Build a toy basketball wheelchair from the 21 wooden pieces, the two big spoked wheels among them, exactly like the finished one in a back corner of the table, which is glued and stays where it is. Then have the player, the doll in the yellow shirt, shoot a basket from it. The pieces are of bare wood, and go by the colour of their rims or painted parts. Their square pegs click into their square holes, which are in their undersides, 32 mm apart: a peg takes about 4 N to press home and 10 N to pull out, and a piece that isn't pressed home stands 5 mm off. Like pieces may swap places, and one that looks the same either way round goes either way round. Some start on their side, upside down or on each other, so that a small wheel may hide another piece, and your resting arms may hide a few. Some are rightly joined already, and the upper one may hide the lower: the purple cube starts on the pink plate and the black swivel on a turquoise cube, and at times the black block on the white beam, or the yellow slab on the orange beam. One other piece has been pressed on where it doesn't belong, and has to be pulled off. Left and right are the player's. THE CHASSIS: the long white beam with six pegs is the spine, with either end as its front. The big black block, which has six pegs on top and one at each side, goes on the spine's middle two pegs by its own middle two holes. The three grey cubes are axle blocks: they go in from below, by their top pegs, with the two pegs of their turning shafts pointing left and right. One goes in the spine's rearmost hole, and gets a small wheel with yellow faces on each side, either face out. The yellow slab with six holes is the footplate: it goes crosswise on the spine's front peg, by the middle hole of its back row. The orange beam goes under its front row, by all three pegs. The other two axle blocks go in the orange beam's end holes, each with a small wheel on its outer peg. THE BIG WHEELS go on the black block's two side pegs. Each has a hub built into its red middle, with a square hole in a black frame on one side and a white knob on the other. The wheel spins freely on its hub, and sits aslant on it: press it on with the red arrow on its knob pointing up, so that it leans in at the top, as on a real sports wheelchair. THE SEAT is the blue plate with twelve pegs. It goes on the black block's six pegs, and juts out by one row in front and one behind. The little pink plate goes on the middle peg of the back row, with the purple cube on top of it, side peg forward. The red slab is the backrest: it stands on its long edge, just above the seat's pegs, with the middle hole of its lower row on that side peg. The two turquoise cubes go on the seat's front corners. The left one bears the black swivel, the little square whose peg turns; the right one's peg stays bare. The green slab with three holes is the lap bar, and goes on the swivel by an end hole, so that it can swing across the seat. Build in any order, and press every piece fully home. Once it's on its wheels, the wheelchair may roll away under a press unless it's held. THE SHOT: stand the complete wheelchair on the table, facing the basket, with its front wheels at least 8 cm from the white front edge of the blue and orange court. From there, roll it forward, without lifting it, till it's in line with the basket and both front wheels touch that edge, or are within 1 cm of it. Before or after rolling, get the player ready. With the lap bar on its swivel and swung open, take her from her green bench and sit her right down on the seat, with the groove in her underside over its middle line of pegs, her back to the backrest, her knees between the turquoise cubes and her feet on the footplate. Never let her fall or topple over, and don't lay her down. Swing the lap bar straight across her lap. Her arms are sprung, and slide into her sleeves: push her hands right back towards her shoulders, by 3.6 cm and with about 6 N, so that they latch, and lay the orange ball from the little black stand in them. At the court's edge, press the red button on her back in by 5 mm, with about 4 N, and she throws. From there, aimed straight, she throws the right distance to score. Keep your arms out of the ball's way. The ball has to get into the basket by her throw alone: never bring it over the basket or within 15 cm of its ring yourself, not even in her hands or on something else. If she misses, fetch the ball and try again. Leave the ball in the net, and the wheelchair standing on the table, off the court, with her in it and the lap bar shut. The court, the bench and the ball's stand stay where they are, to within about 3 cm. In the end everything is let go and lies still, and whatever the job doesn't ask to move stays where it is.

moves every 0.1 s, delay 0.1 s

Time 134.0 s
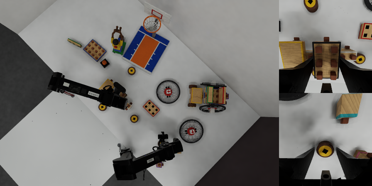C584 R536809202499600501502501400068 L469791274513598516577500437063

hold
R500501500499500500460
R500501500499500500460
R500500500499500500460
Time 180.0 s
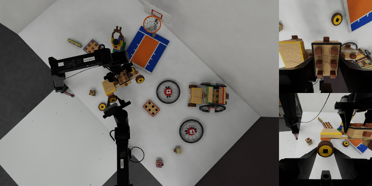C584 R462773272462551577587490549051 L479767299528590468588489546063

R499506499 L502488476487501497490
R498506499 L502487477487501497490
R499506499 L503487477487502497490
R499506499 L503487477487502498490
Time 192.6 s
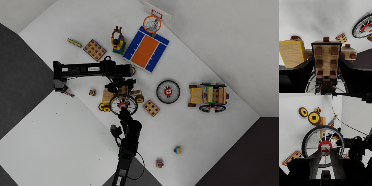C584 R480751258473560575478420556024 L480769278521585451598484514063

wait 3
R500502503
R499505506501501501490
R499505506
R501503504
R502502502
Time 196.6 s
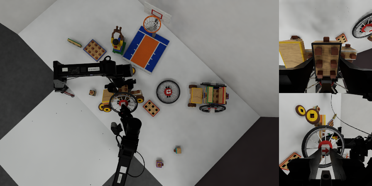C584 R480753261473559576479419555024 L480769278520585451598484513063

R500499500
R501497500
R503498499
R504499498
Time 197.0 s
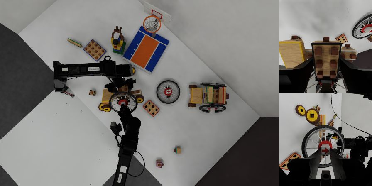C584 R480753261473559576479419556024 L480769278521585452598484514063

R501500499
R499502500
hold
hold
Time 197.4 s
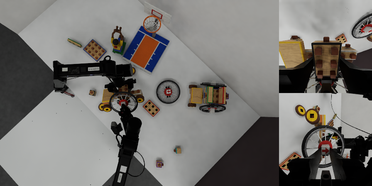C584 R480753262473559576479419555024 L480769278521585452598484514063

hold
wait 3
R500504501 L500496494497501499490
R500507503 L499491488495502498490
R501510504498501500490 L499487484493503497490
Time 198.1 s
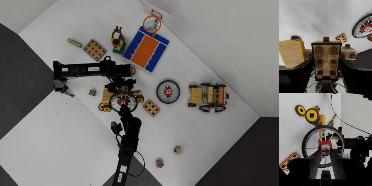C584 R480754262472559576479419555024 L480769278520585452598484513063

R501512505497501500490 L499483478491504496490
R501510504497501500490 L499484479491504496490
R502509502497501500490 L500484480491504496490
R502509501497501500490 L500484479490504496490
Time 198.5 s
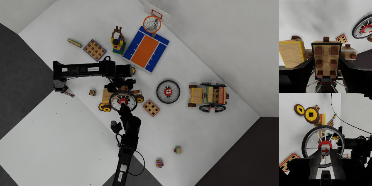C584 R479754263472558576479419554024 L479769278520586452598485514063

R502509501497501500490 L500484479490504496490
R502508501497501500490 L500484479490504496490
R502508501497501500490 L500484479490504496490
R502509501497501500490 L500484479490504496490
R502506500 L501488483492503497490
R502504498498501500490 L501490487493503497490
R502503497 L501492490494502497490
R501501497 L501494492495502498490
R501501497499500500490 L501496495496501498490
R501500497 L501498497498501499490
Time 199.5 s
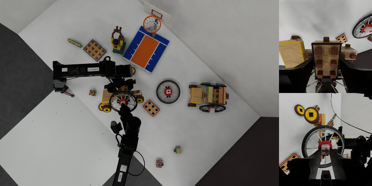C584 R479754262473559576479419555024 L480769278520585451598485514063

R501498496 L501500500
R501498496 L500501503500500500490
R501499497 L500501503
R501500498 L500502504
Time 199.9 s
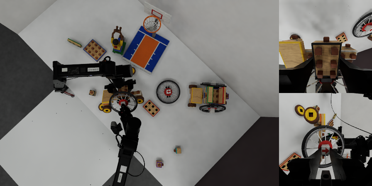C584 R480754262473559576479419555024 L480768277521584450598484514063

R501500498 L501502504
R501500498 L500502504
R501500498 L500502504
L500502505
L500502505
L500502505
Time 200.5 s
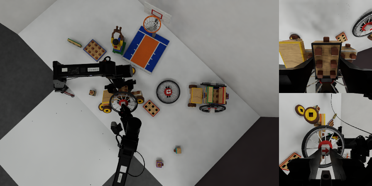C584 R480754261473559576479419555024 L480768277521584450598484514063

R500500499500500499514 L500502505
R500500500500500499513 L500502505
R500500500501500500510 L500502504
R498497502 L501498494
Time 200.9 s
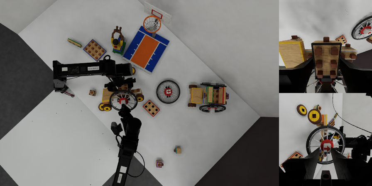C584 R480754260474560575479420557035 L480769280521586453598485515063

R498497503 L501497490497501499490
R497499502 L501497493497501499490
R498500501 L500500499
L499503503
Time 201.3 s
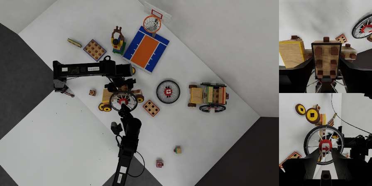C584 R480754261474559576479419555036 L480769278521585451598484514063

L496504513500499500490
L493502520501498499490
L488489527503495498490
L485477531504493497490
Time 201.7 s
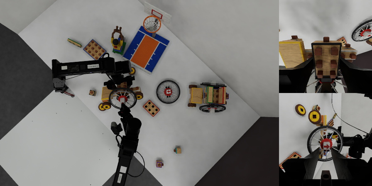C584 R480754261473559576479419555036 L477770285522585453597484517063

R502495494 L479470534505491498490
R505491489 L476469535506490499490
R504489484497501502500 L472474535507489500490
R503489481494501504500 L469479535508488500490
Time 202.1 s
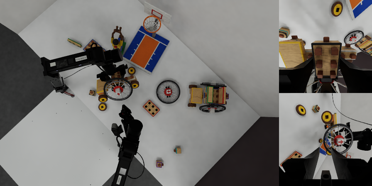C584 R481752259474559577481419555036 L470759296530587460594480527063

R493506494483506512507 L464489536509486500490
R482523508473510520507 L462496536509485500490
R476538515464517521513 L460501535509484501490
R472540515462522518510 L461503534509484500490
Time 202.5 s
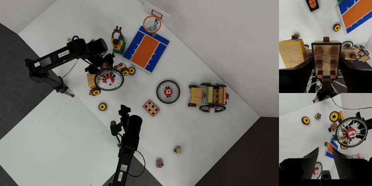C584 R475757260466573559502438578047 L454755311537590476587476544063

R467543512462526512515 L458506531510484500490
R464545509462527507511 L457508530510484500490
R460547504464530500512 L459515526510484501490
R458547500465531494507 L462521523510485501490
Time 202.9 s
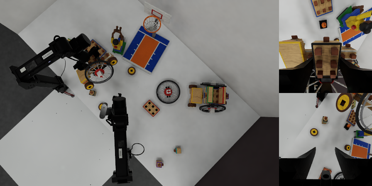C584 R462773264470590531530478593063 L439757319540591490578472557063

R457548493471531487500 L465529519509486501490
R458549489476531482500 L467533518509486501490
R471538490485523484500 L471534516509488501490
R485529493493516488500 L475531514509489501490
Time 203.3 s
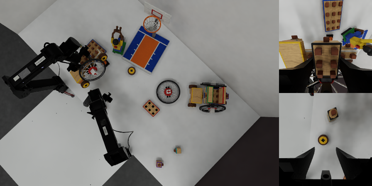C584 R442794260494600500562504579067 L423771324538592505566469568063

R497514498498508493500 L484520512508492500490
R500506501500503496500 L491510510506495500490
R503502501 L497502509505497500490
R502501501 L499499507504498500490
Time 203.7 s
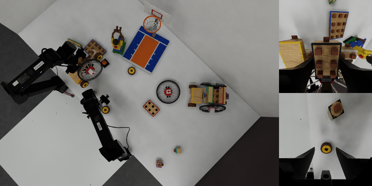C584 R441797259498600498568503574067 L419777325538592511562466571063

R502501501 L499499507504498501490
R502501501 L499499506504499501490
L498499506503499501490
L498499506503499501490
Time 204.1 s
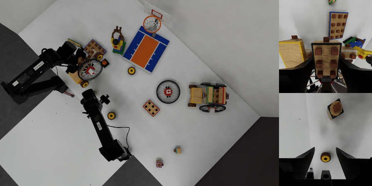C584 R441797260499600499568501574067 L419777326538592512562466571063

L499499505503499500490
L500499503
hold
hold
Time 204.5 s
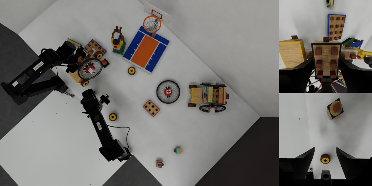C584 R441797260500600499568501574067 L419777327537592514561464571063

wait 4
R512497491500510500500
R523494482500520500500
R536494468500534500500
R544496459500543500500
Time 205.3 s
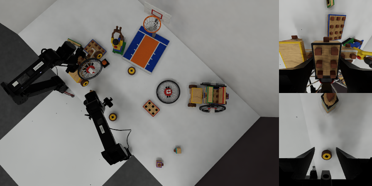C584 R449795253500600499582501558067 L419777327537592514561464571063

R533503468500535500500
R519509481500523500500
R507508493500511500500
R502503499501505501500
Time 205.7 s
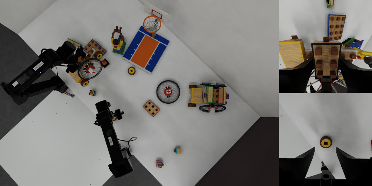C584 R458797243500600498596500528067 L419777327537592514561464571063

hold
hold
hold
hold
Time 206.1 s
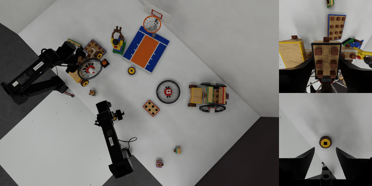C584 R458797243500600499596501527067 L419777327537592514561464571063

hold
hold
hold
R500515500
R500530500
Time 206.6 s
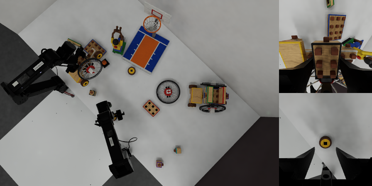C584 R459799243500600499596501526067 L419777327537592514561464571063

R499529502
R498520504
R499513503
R500510501
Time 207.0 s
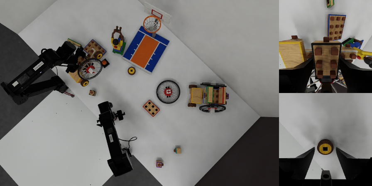C584 R459807243500600499597501526067 L419777327537592514561464571063

R500506501
R499502501
hold
hold
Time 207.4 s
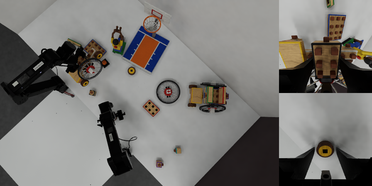C584 R459809243500600499597501525067 L419777327537592514561464571063

hold
R500500500500499500460
R500500500500499500460
R500500500500500500460
R500500500500500500460
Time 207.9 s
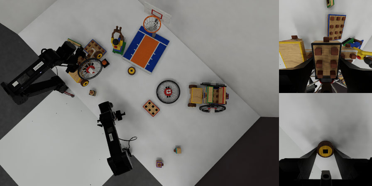C584 R459809243500600499597501526051 L419777327537592514561464571063

R500500500500500500460
R500500500500500500460
R499493500 L502499498501504500490
R499485500500499501490 L505498496502508500490
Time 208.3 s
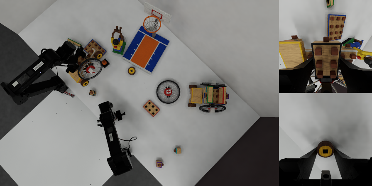C584 R459809243500600499597501526051 L419777327537592514561464570063

R496473499503495509490 L510497492505517500490
R493465498505492517490 L515495488507525500490
R488460497511487524490 L517493486509529499490
R486458496516482528490 L518492484509531498490
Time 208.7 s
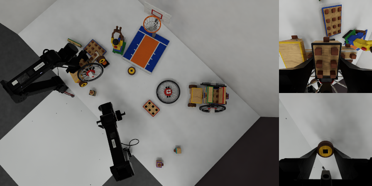C584 R457798244485599505594513532051 L422777323539591511576461552063

R485455495521479528490 L518492483509532498490
R485454495525479526490 L518492482510532498490
R486451493530479523490 L517492481510532497490
R487449490533479521490 L516491480510531496490
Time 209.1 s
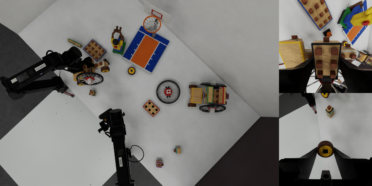C584 R452779241446580526573529562051 L429774315544590504589456509063

R487456490531481516490 L515491480510531496490
R487464491529483512490 L515491479511532496490
R489480496519490507490 L514491479511532495490
R491492500509495504490 L514491478511531494490
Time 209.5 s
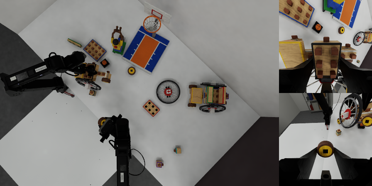C584 R448766238428558538555514582051 L434772307547588497583454469063

R495498502503498502490 L513491477511531494490
R497497501 L512490477511531493490
R498498500 L511490477510531493490
R498498500 L511489476510531492490
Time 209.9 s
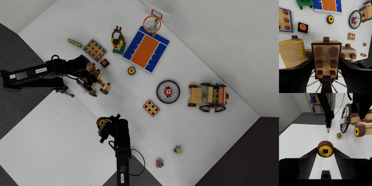C584 R447766239427557538554512584051 L437770298549586489561456434063

R498498500 L510489475511531492490
R498498500 L510489474511531491490
R499498500 L509489474510531490490
R499499500 L508489474510531490490
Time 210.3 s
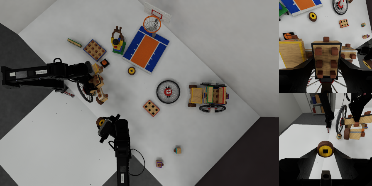C584 R447766239427556538553513584051 L439768289550585481532462413063

L506489473510531489490
L505488472510531488490
L504488472509530488490
L504487472509530488490
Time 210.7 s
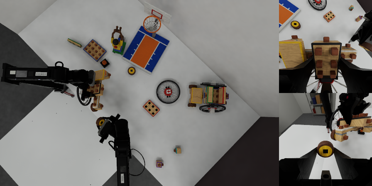C584 R447765239426556538553513584051 L439766279550582473493472404063

L503488473508530487490
L502488473508529487490
L502489479506522489490
L503490485503516491490
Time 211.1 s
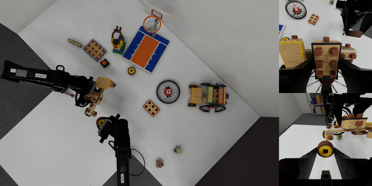C584 R447765239426556538553513584051 L439764270547580464458485411063

L504492492501508494490
L504492495500505495490
L504493496499503496490
L505493497499502496490
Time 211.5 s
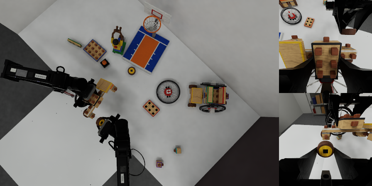C584 R447765239426556538553513584051 L438763268547580462449489414063

L504493497499502497490
L504493497499502497490
L503495497499501497490
L502498498
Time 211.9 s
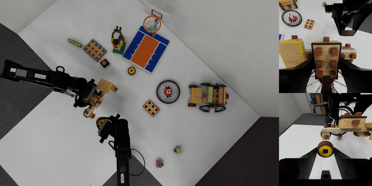C584 R447765239426556538553513584051 L439762267548578461448490415063

hold
hold
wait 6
R498498501501500499490
R495497503
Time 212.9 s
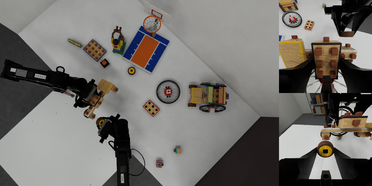C584 R446765239426556538552513584051 L440762267549578461448490415063

R493496508501500498490
R492494511502500498490
R492494511502501498490
R493494510502501498490
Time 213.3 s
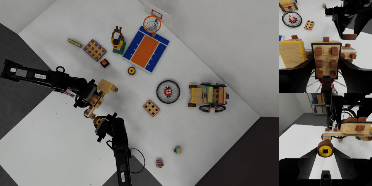C584 R443764240426556537551511585051 L440762267549578461448490415063

R495495509
R497496507
R499498506501501498490
R500500505
